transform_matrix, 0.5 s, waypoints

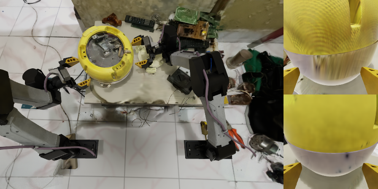R 453 32 95, -25 97 -1, 95 25 20, 94. L 356 274 106, 50 -87 -3, -84 -47 -28, 94. Camera 91 -4 644, 27 0 -96, 0 -100 0
right matrix: -0.196 0.947 -0.255 0.453 -0.042 0.251 0.967 0.032 0.980 0.200 -0.010 0.095; gripper: 0.094
left matrix: -0.232 -0.835 0.498 0.356 -0.168 -0.470 -0.866 0.274 0.958 -0.285 -0.031 0.106; gripper: 0.094

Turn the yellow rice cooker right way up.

right matrix: -0.189 0.940 -0.285 0.441 -0.054 0.280 0.958 0.054 0.981 0.196 -0.002 0.096
left matrix: -0.246 -0.841 0.481 0.357 -0.175 -0.450 -0.876 0.262 0.953 -0.300 -0.036 0.109
